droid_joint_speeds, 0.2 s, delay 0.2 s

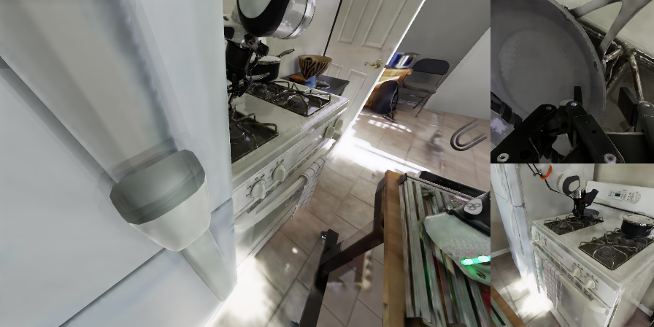R joints 2 26 -1 -103 9 150 -110, 743 21 66, 37 8 -93, -90 -22 -38, 43. Camera 373 435 276, 40 -60 -70, -82 -57 2

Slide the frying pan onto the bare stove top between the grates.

[-0.01, 0.00, 0.01, -0.01, 0.01, 0.05, -0.02, 1.00]
